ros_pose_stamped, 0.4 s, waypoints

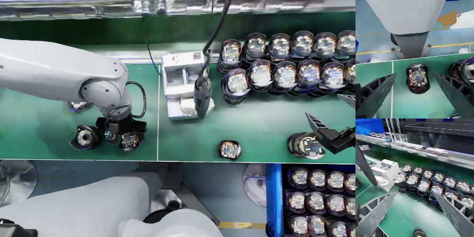R 243 -505 271, 70 38 -61, 48 -88 -1, 82. L 172 -2 93, -50 5 -87, 10 100 0, 82. Camera 155 -203 749, 13 6 -99, 1 -100 -6
right_pose: {position: {x: 0.2429, y: -0.5050, z: 0.2708}, orientation: {x: -0.869, y: -0.219, z: -0.430, w: 0.112}}
right_gripper: {position: 0.0820}
left_pose: {position: {x: 0.1719, y: -0.0017, z: 0.0929}, orientation: {x: -0.046, y: -0.965, z: -0.013, w: 0.258}}
left_gripper: {position: 0.0819}

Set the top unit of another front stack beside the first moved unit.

left_pose: {position: {x: 0.1742, y: 0.0083, z: 0.0937}, orientation: {x: -0.059, y: -0.964, z: -0.016, w: 0.257}}
left_gripper: {position: 0.0826}
